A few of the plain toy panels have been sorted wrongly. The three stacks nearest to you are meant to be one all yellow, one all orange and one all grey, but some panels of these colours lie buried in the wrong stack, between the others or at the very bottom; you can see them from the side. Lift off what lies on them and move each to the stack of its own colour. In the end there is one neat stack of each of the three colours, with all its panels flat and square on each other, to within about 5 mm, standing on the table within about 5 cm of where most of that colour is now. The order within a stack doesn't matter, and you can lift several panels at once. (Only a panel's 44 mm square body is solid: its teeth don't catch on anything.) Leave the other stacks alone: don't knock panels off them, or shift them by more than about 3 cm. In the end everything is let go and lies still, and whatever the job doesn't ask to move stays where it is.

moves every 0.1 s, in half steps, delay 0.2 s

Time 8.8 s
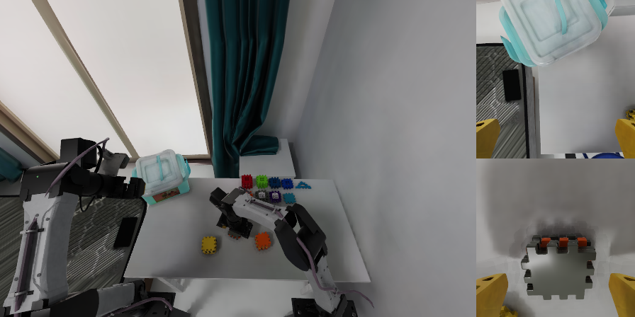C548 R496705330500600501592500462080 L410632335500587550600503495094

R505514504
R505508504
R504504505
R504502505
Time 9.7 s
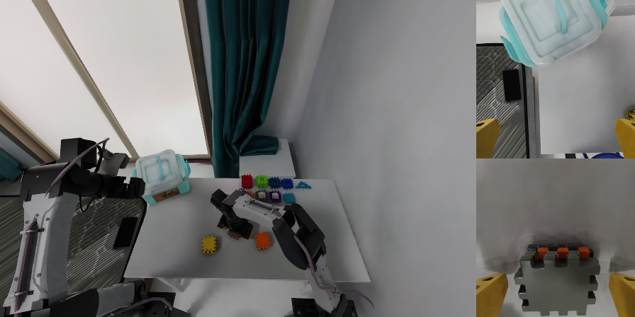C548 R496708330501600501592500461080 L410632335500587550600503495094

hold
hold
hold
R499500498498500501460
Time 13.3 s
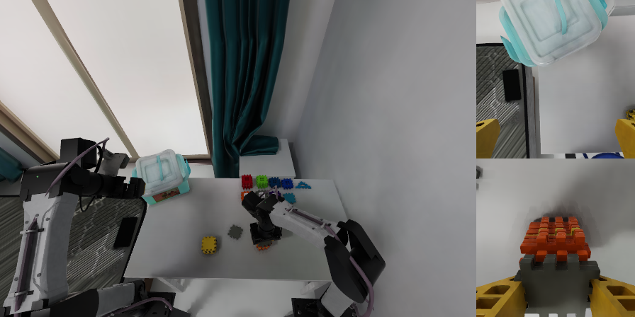C548 R524696317502600497598499519044 L410632335500587550600503495094

R498484504505500504500
R498484504505500504500
R497484502505500504500
R497486502
R498492501
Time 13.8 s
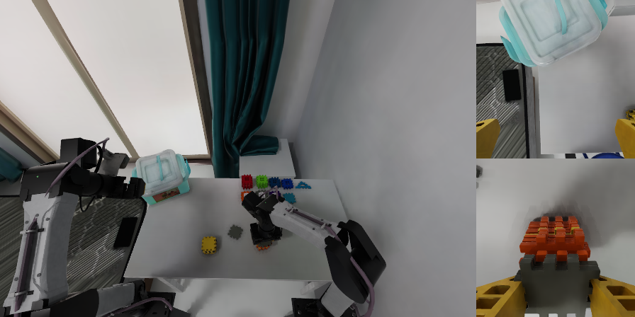C548 R524696317502600498598499520044 L410632335500587550600503495094

hold
hold
hold
R498502504
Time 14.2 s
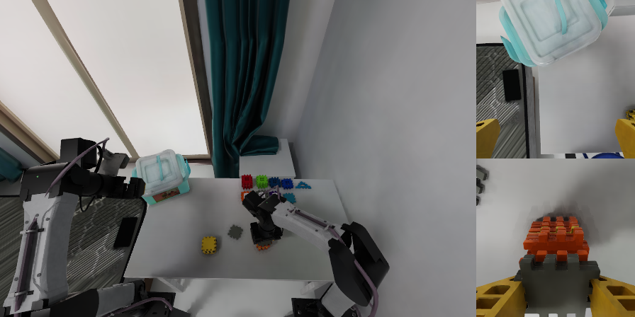C548 R524694317500600499598500520044 L410632335500587550600503495094

R497506510
R496508511500502503500
R497512510
R501516507
R502516503
R503516500
R504516499495500496500
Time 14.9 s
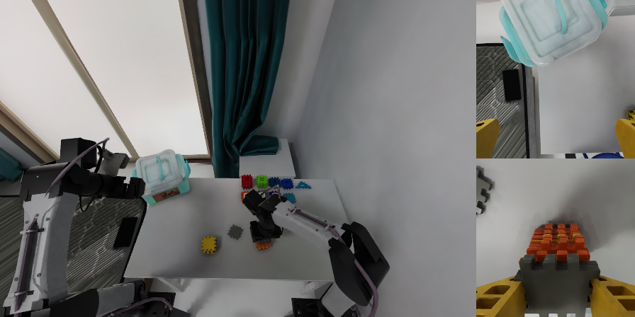C548 R523694319499600501598501519044 L410632335500587550600503495094

R504516499495500496500
R504516499
R503516498
R503514498
R503510498
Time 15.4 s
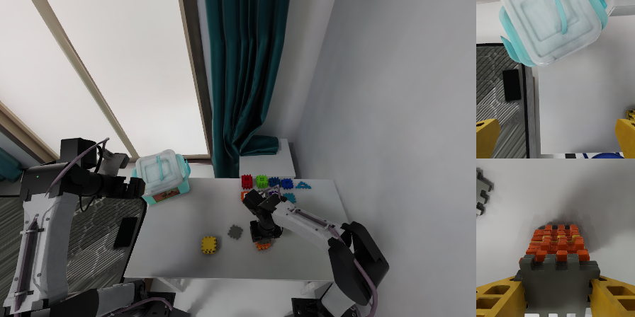C548 R523695319499600500598501519044 L410632335500587550600503495094

R502506499
hold
hold
hold
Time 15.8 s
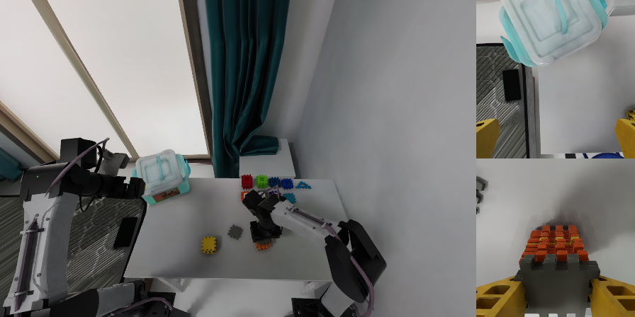C548 R524696319500600499598500519044 L410632335500587550600503495094

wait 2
R500500500500500500536
R498498501500500500536
R499506498500500500519
R498514497
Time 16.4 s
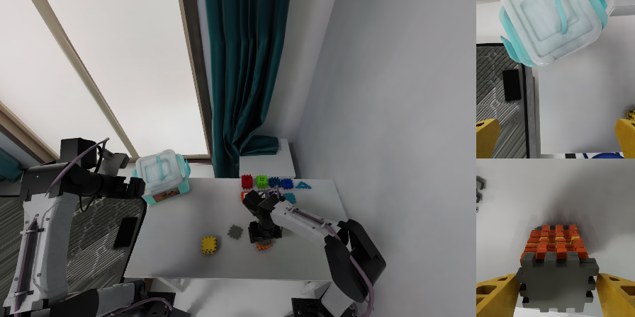C548 R524696319500600499598500519069 L410632335500587550600503495094

R498514497
R498514494
R496514495
R498514494
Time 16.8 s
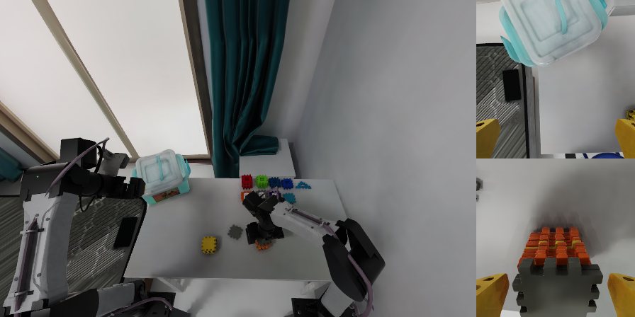C548 R524698319500600499598500519078 L410632335500587550600503495094

R498516494
R499516496
R498516497
R498510497
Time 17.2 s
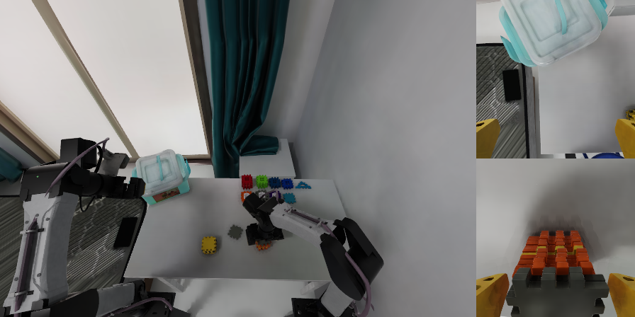C548 R524701319500600499598500519078 L410632335500587550600503495094

R498504497
R498500497
R498500497
R498500497
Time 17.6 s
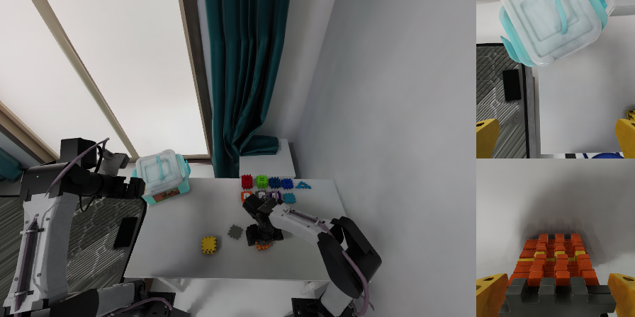C548 R524703318500600499598500519078 L410632335500587550600503495094

R498500497
R496500498
R496500498
R496500498
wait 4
R500500500500500500461
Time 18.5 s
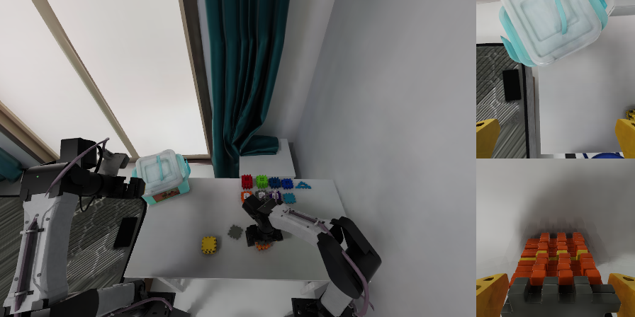C548 R523703318500600499598500518078 L410632335500587550600503495094

R500500500500500500461
R500500500500500500481
hold
hold
